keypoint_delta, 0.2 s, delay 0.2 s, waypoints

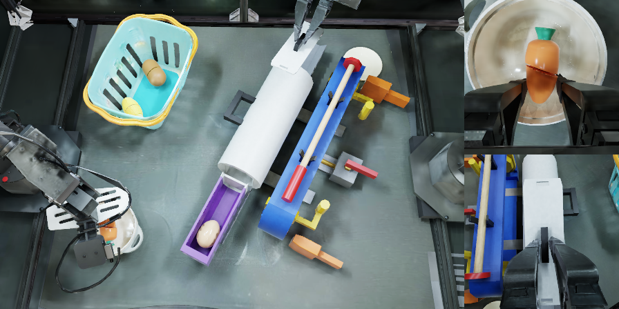R 129 637 493, -35 67 -65, -88 1 48, 9. L -274 817 175, -1 100 -4, -96 -2 -29, 30. Camera 855, -1 93 36, 100 1 0

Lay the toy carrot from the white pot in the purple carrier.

R500500499492501505507501496 L505420499533500505475498488
